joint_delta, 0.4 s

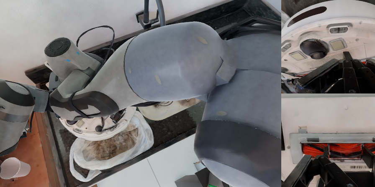R joints 40 26 -4 -110 4 137 -83, 505 68 252, 1 1 -100, -89 -45 -1, 63. L joints -24 12 15 -132 -52 139 118, 517 146 262, 4 -47 -88, 100 8 0, 0. Camera 142 -2 947, 40 -18 -90, -42 -91 0

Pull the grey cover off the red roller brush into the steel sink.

R502468498507494454505461 L500509499499500507504500
